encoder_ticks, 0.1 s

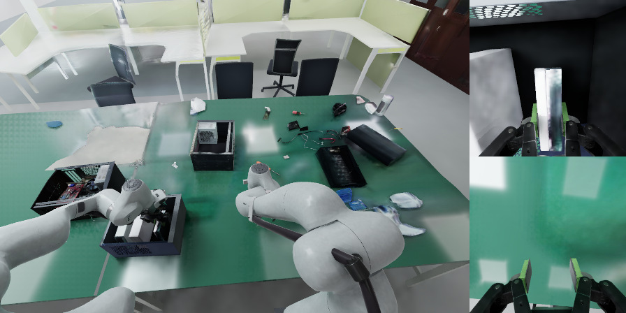R joints 6 2 10 -140 -1 141 8, 466 -180 136, 0 0 -100, 15 -99 0, 60. L joints -91 -43 95 -142 58 129 -34, 458 310 106, 2 -2 -100, -7 -100 2, 32. Camera -45 -58 1095, 69 -3 -73, -7 -100 -2
2111,2071,2165,459,2039,3654,2142,60,1012,1561,3125,437,2703,3513,1657,32

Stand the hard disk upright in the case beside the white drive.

2111,2071,2165,459,2039,3654,2142,60,990,1575,3147,431,2726,3532,1628,0
